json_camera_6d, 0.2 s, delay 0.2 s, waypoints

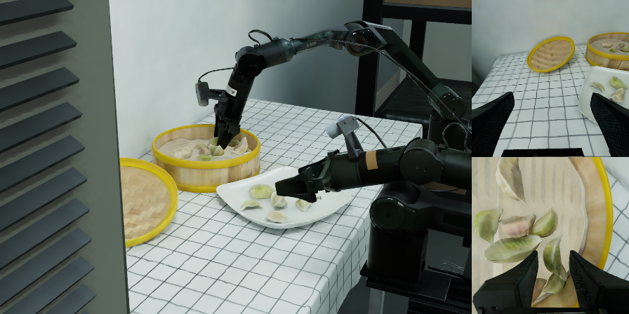R -39 -44 1579, -31 82 48, -15 -54 83, 40. L 102 40 1099, -86 16 48, 45 -19 87, 99. Camera 619, 0 -92 -38
{"right": {"position": [-0.039, -0.044, 1.579], "rotation": [-0.938, -0.191, -0.289, -0.146, -0.538, 0.830], "gripper": 0.040}, "left": {"position": [0.102, 0.040, 1.099], "rotation": [-0.232, -0.968, -0.092, 0.449, -0.190, 0.873], "gripper": 0.099}}

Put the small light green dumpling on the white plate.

{"right": {"position": [-0.040, -0.037, 1.582], "rotation": [-0.940, -0.201, -0.276, -0.131, -0.534, 0.835], "gripper": 0.039}, "left": {"position": [0.102, 0.040, 1.099], "rotation": [-0.232, -0.968, -0.092, 0.449, -0.191, 0.873], "gripper": 0.099}}
